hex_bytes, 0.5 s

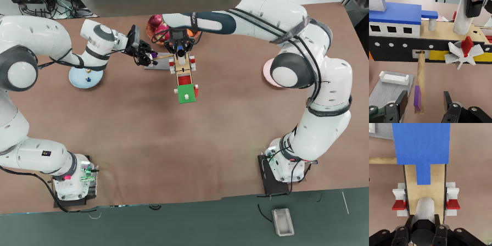R -19 833 627, 9 97 -25, 99 -6 11, 31. L -153 932 687, 80 60 -2, 7 -12 -99, 55. Camera 1121, 0 94 34, 100 1 0

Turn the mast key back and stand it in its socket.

800800800800800800FFD8037FE8117F67FA7FEDAF
